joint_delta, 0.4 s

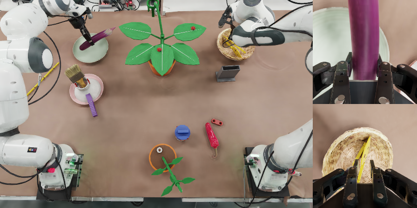R joints 0 27 12 -107 -32 146 -24, 690 -419 133, 29 -17 -94, 82 -47 34, 24. L joints -5 53 4 -65 -23 99 70, 674 424 89, -30 -33 -89, -82 -39 42, 35. Camera -84 17 1053, 35 1 -94, 0 -100 -1

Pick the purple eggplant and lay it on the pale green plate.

R500500500500500500500499 L504495508465516516496465
